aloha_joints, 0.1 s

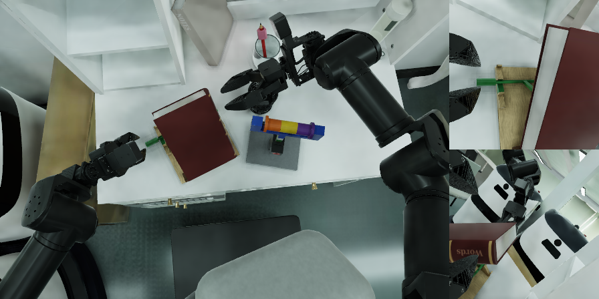R joints -63 -24 60 -57 -56 42 76, 483 19 240, -27 94 -22, 72 5 -69, 88. L joints 7 59 -10 -127 -1 42 -42, 426 262 102, 45 -36 -81, -88 -34 -34, 30. Camera 201 41 1003, 20 -2 -98, -10 -99 0
[0.129, 1.036, -0.178, -2.220, -0.012, 0.728, -0.729, 0.33, -1.100, -0.422, 1.042, -0.999, -0.974, 0.740, 1.334, 0.96]

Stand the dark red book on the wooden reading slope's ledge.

[0.129, 1.036, -0.178, -2.220, -0.012, 0.728, -0.729, 0.32, -1.054, -0.592, 0.966, -1.315, -1.099, 0.872, 1.209, 0.95]
